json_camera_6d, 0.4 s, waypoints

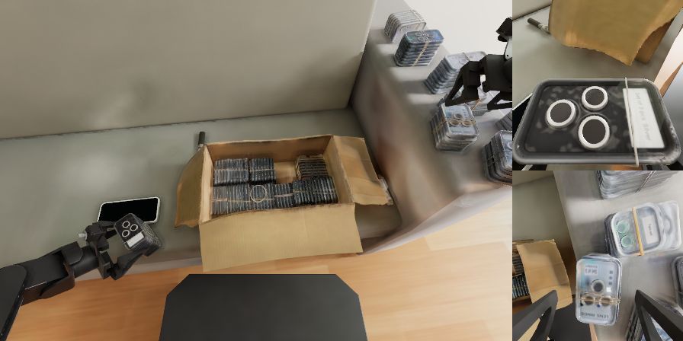R 430 -136 454, 3 24 97, 99 10 -6, 79. L -310 173 583, 64 -23 73, 66 65 -38, 84. Base. Camera 644, 0 -51 -86
{"right": {"position": [0.430, -0.136, 0.454], "rotation": [0.115, -0.965, 0.236, 0.993, 0.104, -0.057], "gripper": 0.079}, "left": {"position": [-0.310, 0.173, 0.583], "rotation": [0.384, -0.725, -0.572, 0.663, 0.648, -0.376], "gripper": 0.084}, "base": [0.000, 0.000, 0.000]}

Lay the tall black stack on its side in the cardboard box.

{"right": {"position": [0.430, -0.136, 0.454], "rotation": [0.114, -0.965, 0.237, 0.993, 0.103, -0.056], "gripper": 0.080}, "left": {"position": [-0.308, 0.169, 0.580], "rotation": [0.417, -0.730, -0.541, 0.657, 0.654, -0.375], "gripper": 0.043}, "base": [0.000, 0.000, -0.001]}
